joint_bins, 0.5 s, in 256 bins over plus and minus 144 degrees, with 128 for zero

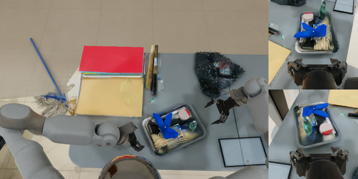R joints -3 30 -47 58 24 22 -87, 443 -394 96, -15 54 -83, 97 22 -3, 96. L joints -10 -46 82 -125 -89 36 -27, 317 -35 97, 21 -48 -85, -92 -39 -1, 101. Camera -9 -12 1253, 46 2 -89, 3 -100 0

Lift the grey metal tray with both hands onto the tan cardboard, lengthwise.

137 135 106 120 142 140 129 254 123 126 134 128 126 124 128 255
